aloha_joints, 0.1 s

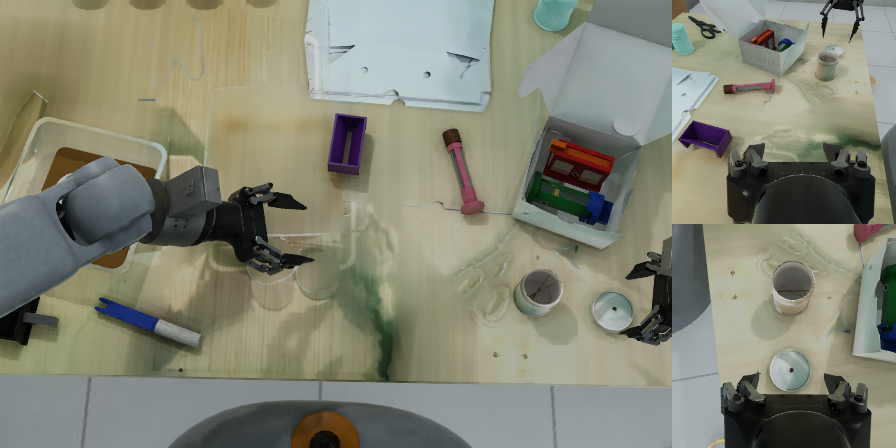R joints -14 11 -46 89 15 -11 -59, 389 -416 51, 5 25 -97, 99 -17 1, 78. L joints -9 -34 67 -103 -54 21 30, 450 32 146, 13 -70 -70, -98 -18 0, 72. Camera 91 -19 1251, 32 1 -95, 3 -100 0
[-0.159, -0.598, 1.170, -1.795, -0.942, 0.365, 0.529, 0.71, -0.240, 0.194, -0.810, 1.550, 0.262, -0.186, -1.036, 0.77]

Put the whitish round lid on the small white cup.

[-0.159, -0.598, 1.170, -1.795, -0.942, 0.365, 0.529, 0.71, -0.259, 0.214, -0.822, 1.535, 0.262, -0.190, -1.009, 0.78]
